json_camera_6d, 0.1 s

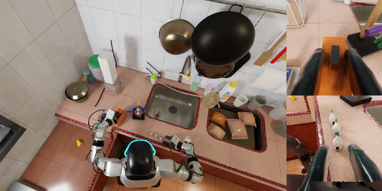R 162 320 1094, -78 -19 60, 53 -72 46, 27. L -193 135 1120, 41 -44 80, 90 37 -25, 28. Camera 1131, 2 -54 -84
{"right": {"position": [0.162, 0.320, 1.094], "rotation": [-0.340, -0.670, -0.660, 0.526, -0.717, 0.457], "gripper": 0.027}, "left": {"position": [-0.193, 0.135, 1.120], "rotation": [0.183, -0.821, -0.541, 0.896, 0.366, -0.253], "gripper": 0.028}}

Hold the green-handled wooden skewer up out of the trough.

{"right": {"position": [0.162, 0.320, 1.094], "rotation": [-0.340, -0.670, -0.659, 0.526, -0.717, 0.458], "gripper": 0.028}, "left": {"position": [-0.194, 0.136, 1.121], "rotation": [0.185, -0.822, -0.538, 0.895, 0.367, -0.253], "gripper": 0.029}}
